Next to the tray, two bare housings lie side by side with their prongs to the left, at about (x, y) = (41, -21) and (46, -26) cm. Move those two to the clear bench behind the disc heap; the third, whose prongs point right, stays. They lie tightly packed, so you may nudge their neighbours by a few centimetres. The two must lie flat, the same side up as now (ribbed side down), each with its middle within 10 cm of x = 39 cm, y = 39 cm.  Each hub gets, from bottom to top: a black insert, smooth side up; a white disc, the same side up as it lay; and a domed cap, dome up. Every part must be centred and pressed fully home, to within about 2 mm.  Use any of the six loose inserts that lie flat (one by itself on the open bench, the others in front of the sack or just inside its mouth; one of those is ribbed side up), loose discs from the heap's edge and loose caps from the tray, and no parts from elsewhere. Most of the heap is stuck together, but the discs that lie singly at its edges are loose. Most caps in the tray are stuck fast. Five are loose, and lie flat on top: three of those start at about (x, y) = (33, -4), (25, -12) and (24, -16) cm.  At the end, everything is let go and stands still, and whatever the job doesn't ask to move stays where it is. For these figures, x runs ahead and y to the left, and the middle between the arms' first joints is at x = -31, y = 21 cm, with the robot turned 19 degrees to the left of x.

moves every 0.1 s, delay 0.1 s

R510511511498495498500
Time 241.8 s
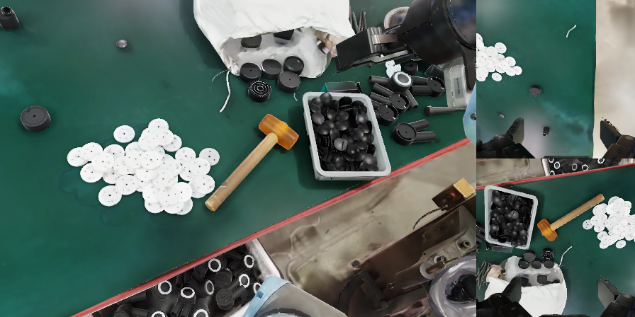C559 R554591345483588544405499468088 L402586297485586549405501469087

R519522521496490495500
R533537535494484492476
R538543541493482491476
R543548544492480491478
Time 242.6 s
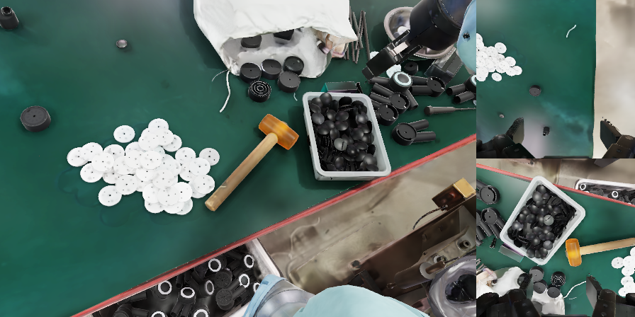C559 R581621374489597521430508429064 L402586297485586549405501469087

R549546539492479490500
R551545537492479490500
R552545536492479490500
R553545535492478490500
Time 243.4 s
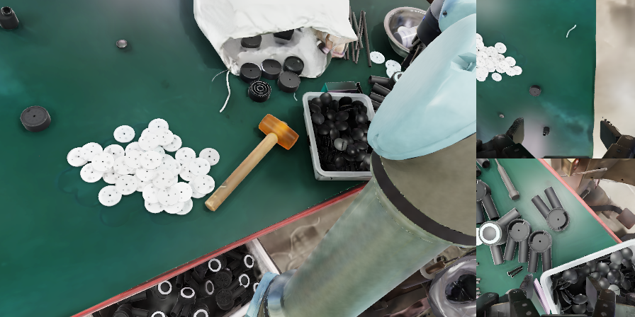C559 R618654400510600500481502402064 L402586297485586549405501469087

R541541523495488495500
R534540519498495498500
R533541518
R528539516
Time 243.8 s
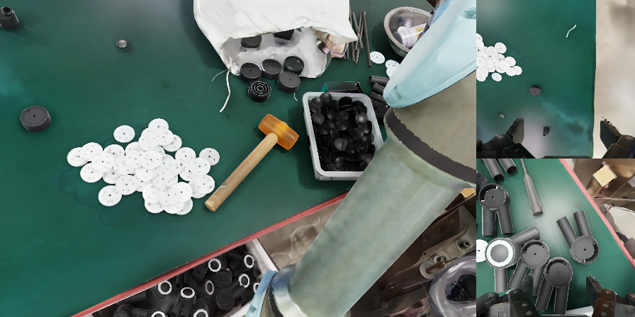C559 R631669408513599498488500401064 L402586297485586549405501469087

R525536514
R514521508
R507509503
hold
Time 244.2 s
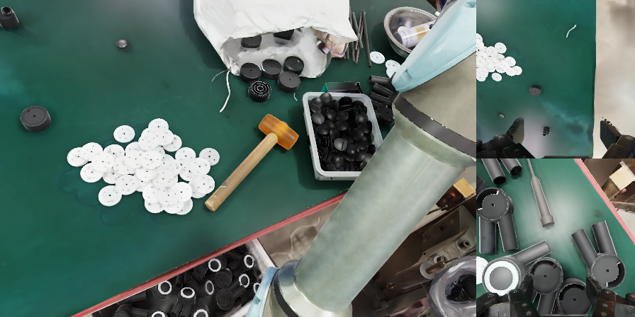C559 R635676410513599498488499401064 L402586297485586549405501469087

hold
R502514501
R504527502
R503535502
R501531501
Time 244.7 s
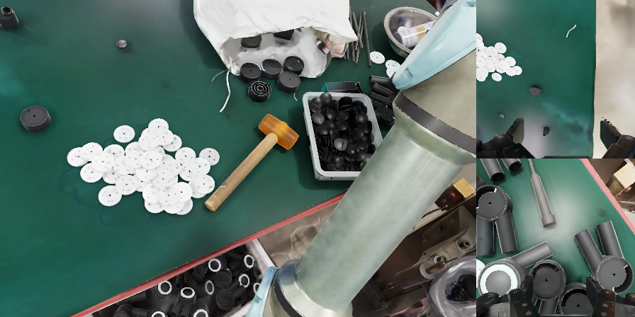C559 R637685411513599498488500401064 L402586297485586549405501469087

R500520504
R501511508500499500500
R501504511
R500503511
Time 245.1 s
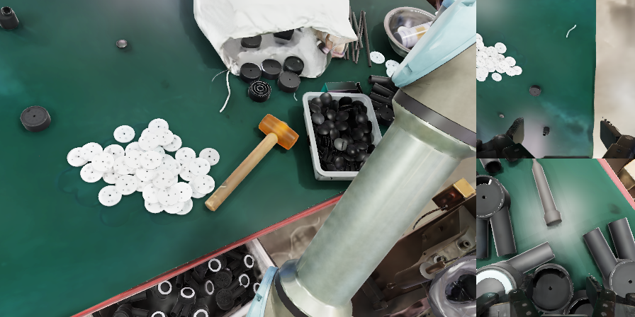C559 R637688414513599499489500401064 L402586297485586549405501469087

R499508506
R499512503
R499514500
R499513500
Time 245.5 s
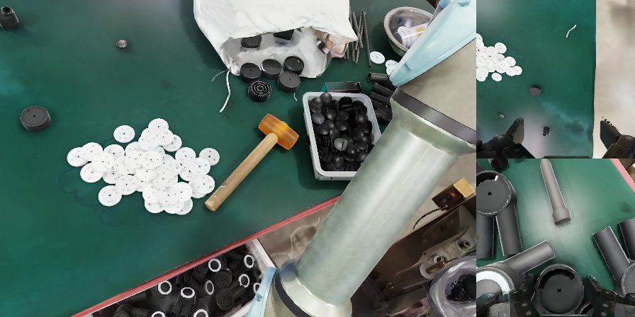C559 R637691415513599499489500401064 L402586297485586549405501469087

R499509499
R499506499
R499502499500499500481
R499502500500499500481
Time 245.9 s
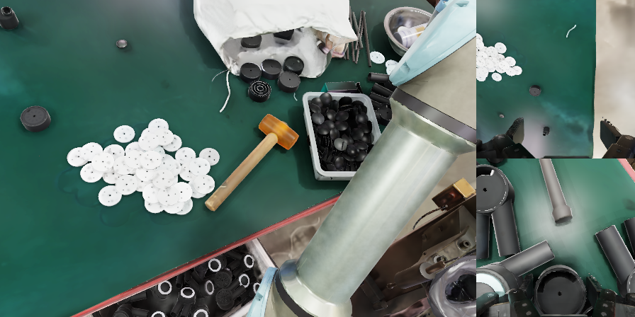C559 R637693415513599499490500401061 L402586297485586549405501469087

R499502499500499500482
R499501500499500500487
R500501500499500500487
R499501500499500500487
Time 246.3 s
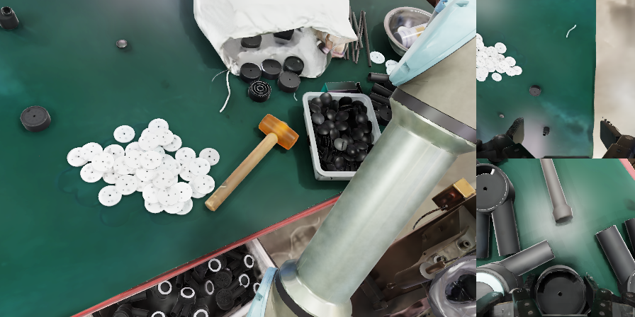C559 R637694415513599498490499400058 L402586297485586549405501469087

hold
hold
R500484500
R500468500
R497450499
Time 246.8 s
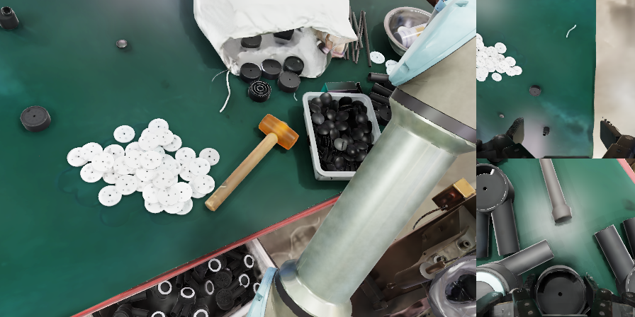C559 R637687415513599498490499400058 L402586297485586549405501469087

R493445499
R476450496501502500490
R462458493501504500490
R442477488500507500490
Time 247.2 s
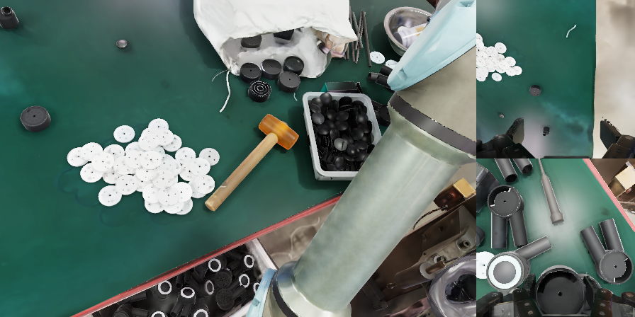C559 R630672413513599498488500401058 L402586297485586549405501469087

R433489486500508500490
R426498485500508500490
R427497485500508500490
R427498485500508500490
